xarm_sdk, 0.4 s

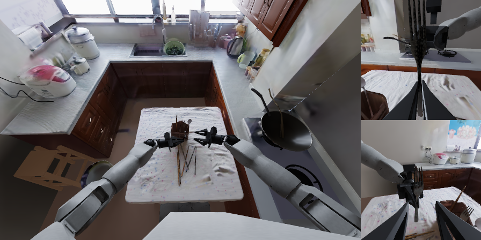R 502 -42 299, 18 98 0, 98 -18 0, 43. L 502 40 231, 12 -99 7, -99 -12 1, 7. Base. Head 0 55. Camera 161 58 963, 57 -1 -82, 0 -100 1
right.set_servo_cartesian([502.3, -41.9, 298.6, 178.1, -89.8, 81.3])
right.set_gripper_position(408)
left.set_servo_cartesian([501.8, 40.2, 231.3, 11.0, -86.2, 86.0])
left.set_gripper_position(64)
base.move(0.0, 0.0, 0.0)
head.move(0.0, 54.9)

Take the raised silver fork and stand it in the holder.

right.set_servo_cartesian([499.1, -38.8, 300.0, 161.5, -89.6, 99.9])
right.set_gripper_position(412)
left.set_servo_cartesian([505.8, 33.1, 233.7, 6.3, -85.4, 89.3])
left.set_gripper_position(0)
